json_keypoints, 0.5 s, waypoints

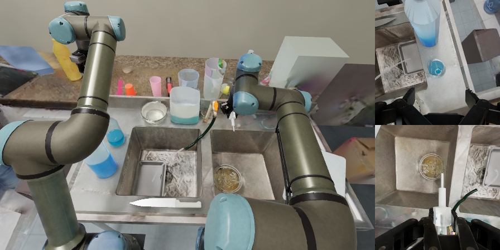R 528 -208 322, 17 -4 -99, -8 100 -5, 31. L 634 427 394, -14 4 -99, 26 97 1, 87. Camera -57 2 951, 63 0 -77, 3 -100 3
{"right": {"points": [508.4, -203.8, 440.0, 530.4, -233.6, 323.1, 526.5, -182.9, 320.5]}, "left": {"points": [650.1, 421.7, 512.5, 647.9, 478.8, 394.1, 619.8, 375.3, 393.3]}}

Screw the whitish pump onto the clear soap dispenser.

{"right": {"points": [600.8, -87.5, 422.8, 655.3, -87.9, 315.4, 651.0, -68.2, 315.0]}, "left": {"points": [650.1, 421.7, 512.6, 647.8, 479.0, 394.2, 619.7, 375.2, 393.4]}}
